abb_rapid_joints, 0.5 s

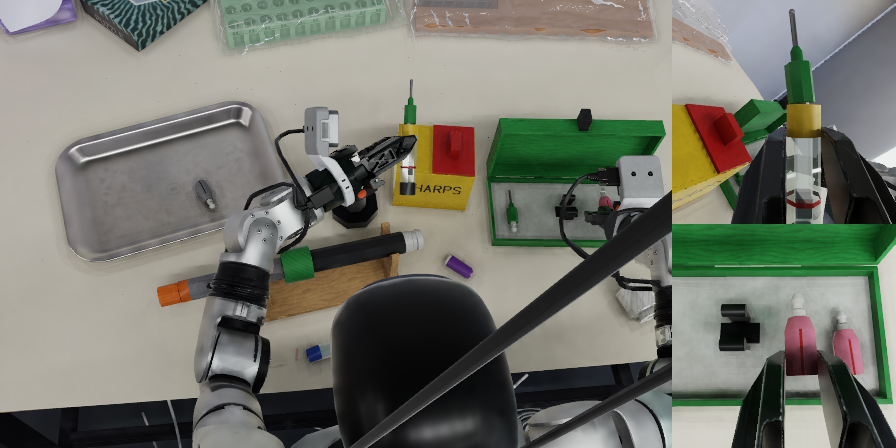R joints -29 -57 -3 16 55 59 -1, 345 -343 51, 66 -10 -74, -13 -99 2, 16. L joints -58 15 -12 28 -74 42 -20, 397 -63 186, 45 -89 6, -58 -24 77, 18. Camera -104 74 908, 48 -5 -87, -11 -99 0
T_ROB_R: MoveAbsJ [-28.5,-56.6,-2.8,15.5,55.5,59.3,-1.2], vmax, fine, tool0;
T_ROB_R: g_MoveTo 16.3;
T_ROB_L: MoveAbsJ [-58.2,15.0,-11.6,28.3,-74.2,41.8,-19.8], vmax, fine, tool0;
T_ROB_L: g_MoveTo 17.8;

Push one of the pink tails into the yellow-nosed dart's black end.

T_ROB_R: MoveAbsJ [-29.5,-57.8,-4.5,14.4,57.4,62.0,-2.1], vmax, fine, tool0;
T_ROB_R: g_MoveTo 0.0;
T_ROB_L: g_MoveTo 0.0;
